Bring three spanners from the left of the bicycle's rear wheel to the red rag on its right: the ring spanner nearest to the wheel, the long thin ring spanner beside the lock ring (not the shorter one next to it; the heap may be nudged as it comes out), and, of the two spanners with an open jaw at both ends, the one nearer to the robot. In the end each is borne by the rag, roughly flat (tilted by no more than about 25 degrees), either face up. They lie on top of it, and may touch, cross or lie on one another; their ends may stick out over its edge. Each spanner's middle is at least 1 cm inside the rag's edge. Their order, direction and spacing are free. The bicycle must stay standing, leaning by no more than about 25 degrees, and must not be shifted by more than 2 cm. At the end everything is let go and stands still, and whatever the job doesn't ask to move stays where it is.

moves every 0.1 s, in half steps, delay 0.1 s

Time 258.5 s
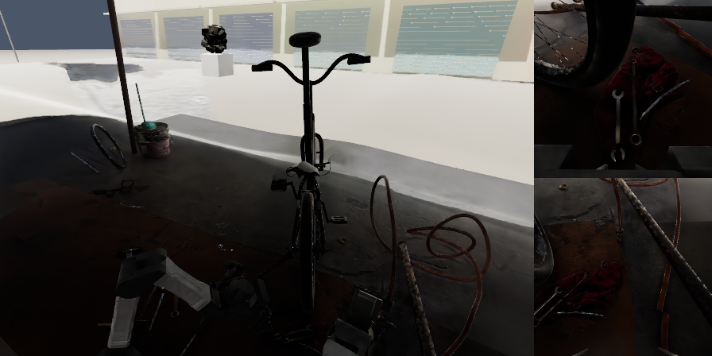C526 R561682367542570558581499442073 L503727416582553520524500403030

done
